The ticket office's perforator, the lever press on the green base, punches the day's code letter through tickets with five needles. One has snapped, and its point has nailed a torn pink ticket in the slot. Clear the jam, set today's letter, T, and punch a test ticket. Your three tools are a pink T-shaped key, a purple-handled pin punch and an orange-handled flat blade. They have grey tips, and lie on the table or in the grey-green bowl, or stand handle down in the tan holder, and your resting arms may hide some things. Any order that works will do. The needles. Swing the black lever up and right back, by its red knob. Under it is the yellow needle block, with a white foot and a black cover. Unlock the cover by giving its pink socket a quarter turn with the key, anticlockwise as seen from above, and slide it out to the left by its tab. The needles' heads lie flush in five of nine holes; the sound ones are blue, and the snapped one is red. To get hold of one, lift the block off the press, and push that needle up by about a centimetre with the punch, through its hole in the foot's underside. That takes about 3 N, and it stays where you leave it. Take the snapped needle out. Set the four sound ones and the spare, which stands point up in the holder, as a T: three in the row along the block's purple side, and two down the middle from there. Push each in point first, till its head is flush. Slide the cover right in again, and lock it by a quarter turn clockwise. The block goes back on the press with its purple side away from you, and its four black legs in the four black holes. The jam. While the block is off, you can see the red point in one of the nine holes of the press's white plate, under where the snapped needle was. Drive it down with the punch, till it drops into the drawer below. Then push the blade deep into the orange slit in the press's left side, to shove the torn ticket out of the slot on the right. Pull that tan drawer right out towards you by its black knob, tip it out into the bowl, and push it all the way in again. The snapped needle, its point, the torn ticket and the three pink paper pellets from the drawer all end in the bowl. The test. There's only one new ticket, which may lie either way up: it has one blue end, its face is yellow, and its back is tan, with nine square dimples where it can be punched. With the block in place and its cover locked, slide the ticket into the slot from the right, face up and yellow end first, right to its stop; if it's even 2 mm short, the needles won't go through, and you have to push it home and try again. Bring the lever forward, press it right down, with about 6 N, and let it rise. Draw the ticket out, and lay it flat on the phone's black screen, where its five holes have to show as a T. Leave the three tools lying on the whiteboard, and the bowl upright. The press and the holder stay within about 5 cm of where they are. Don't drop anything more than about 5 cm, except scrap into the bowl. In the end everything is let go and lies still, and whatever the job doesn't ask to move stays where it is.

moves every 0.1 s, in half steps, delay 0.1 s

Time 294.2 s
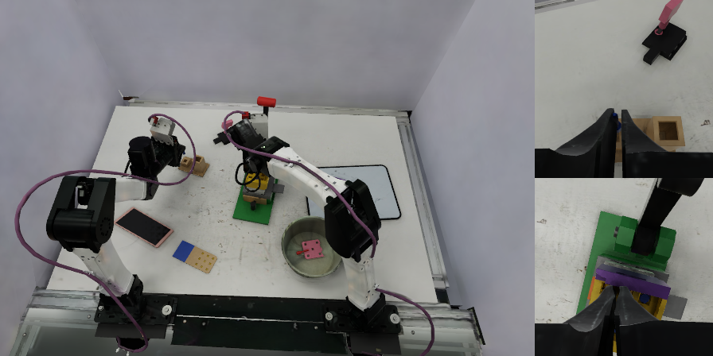C558 R491701390497574567600499505001 L429708414532526591594500466004

R495456460497500499518
R490448442
R493452449
R500448467502504506500
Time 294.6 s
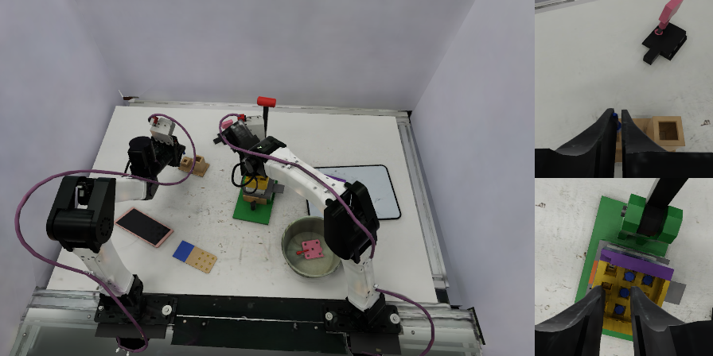C558 R489700384499577564600495509019 L429708414532526591594500466004

R507446488507508510500
R511450498507508510500
R510454501507508510500
R510456501507508510500
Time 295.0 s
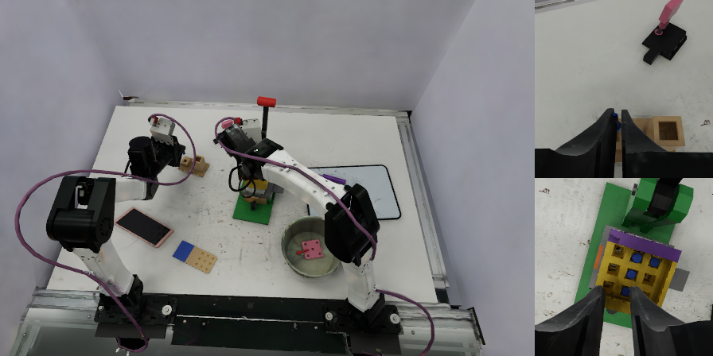C558 R489699382499577564600495508019 L429708414532526591594500466004

R507458500505506508500
R503468501504504507500
R501486502
R501506502
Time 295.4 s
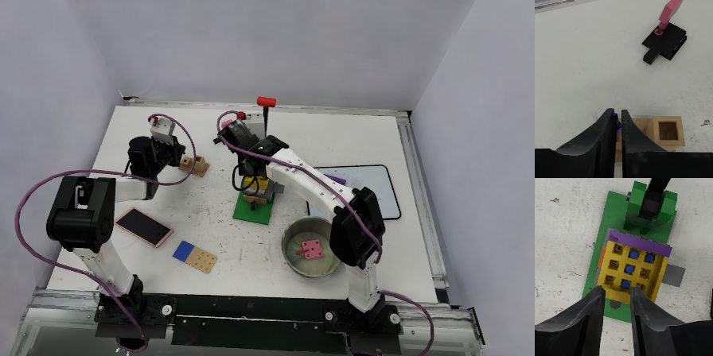C558 R489692382496574567600500506019 L429708414532526591594500466004

R503516501
R503514501
R501514502
R501514502
R501514502
R501514502
R501514502
R500512500
R503506498497500507511 L512482492498498489497
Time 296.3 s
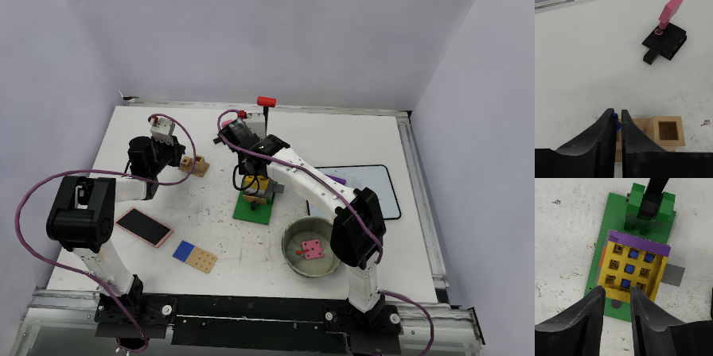C558 R489692382497574567600500505019 L429708414532526591594500466004

R504500495498498516511 L522466483495498482497
R506488491496498531508 L536444471494494468497
R505470485498498544500 L547422462491492458497
R495450489502498544500 L540426466495492463497
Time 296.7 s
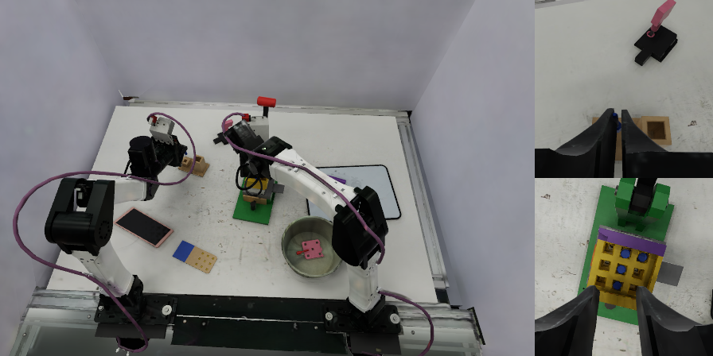C558 R493697381495578563600503504030 L433704411535525590594490467004

R486432490506496553500 L537430466491490458497
R482436488504496557500 L537444461486488454497
R483458485502494547500 L527468468486490464497
R486456485501494549500 L534460464485490459497
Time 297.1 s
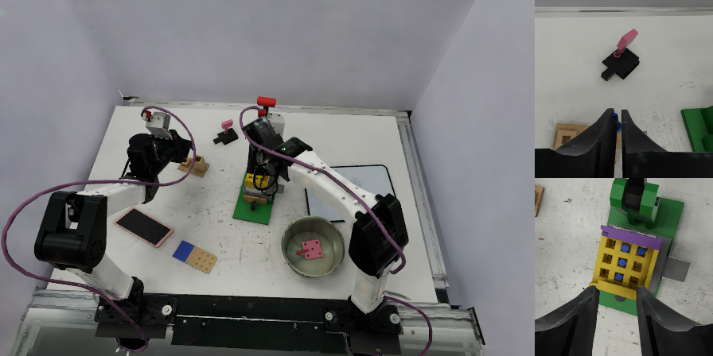C558 R495691380481575564597523502030 L440694406537520591591472469004

R481448486503494555500 L536452464486488457497
R485444481502494561500 L542450455483486449497
R489434483502494565500 L550442453485486445497
R485426484505494569500 L547446452486484442497
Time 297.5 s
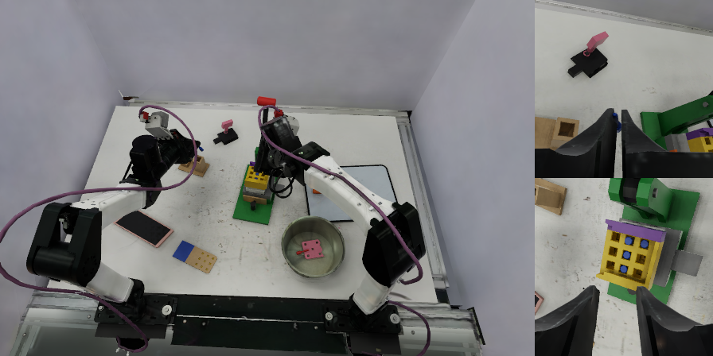C558 R497688379467570563591542499030 L448686401538516591584452473004

R482428480505492569500 L544454457484484443497
R481430479505490569500 L542458458483482442497
R481428479505490569500 L540456459483482442497
R482426480506490570500 L540456459483482442497
